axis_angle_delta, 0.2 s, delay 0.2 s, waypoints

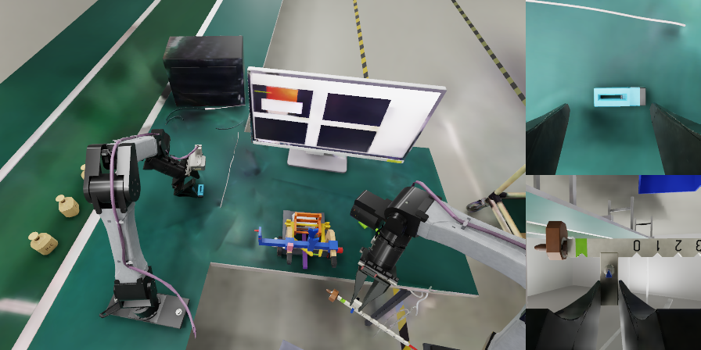R 55 -88 216, -63 30 -71, -42 -91 -1, 16. L 404 413 32, 18 -69 -70, -98 -22 -4, 77. Camera -141 80 869, 60 11 -79, 18 -98 0

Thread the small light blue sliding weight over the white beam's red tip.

right position: 0.0 0.0 -0.1; rotation: 0.20 -0.84 0.51 0.6; gripper: 0.0
left position: -0.8 -0.9 -1.1; rotation: -0.20 0.98 0.05 2.1
